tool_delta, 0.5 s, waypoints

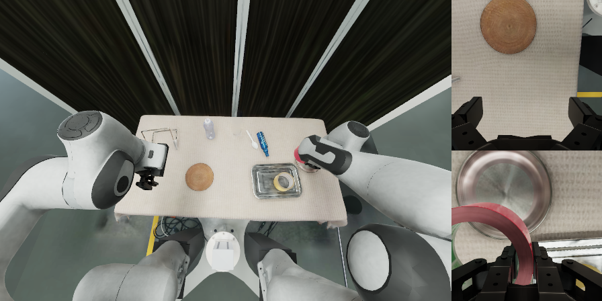R 417 761 254, -1 100 1, -3 1 -100, 14. L -248 558 146, 0 100 1, -5 1 -100, 85. Camera 864, 0 93 38, 100 0 0

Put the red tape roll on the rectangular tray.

R306595498499502501486
